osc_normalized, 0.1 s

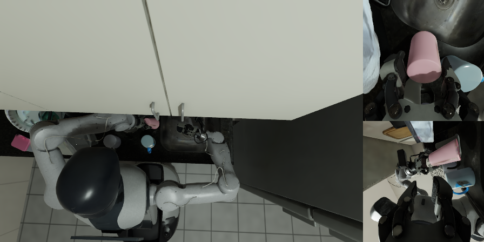R 371 -273 314, 34 94 4, -27 13 -95, 29. L 392 -77 288, 16 -43 -89, -91 -42 3, 63. Camera 158 -301 1424, 22 1 -98, 4 -100 0

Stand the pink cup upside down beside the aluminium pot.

[-0.002, -0.017, 0.005, 0.000, 0.000, 0.000, 0.51, 0.005, 0.009, -0.018, 0.090, 0.044, 0.017, 0.64]
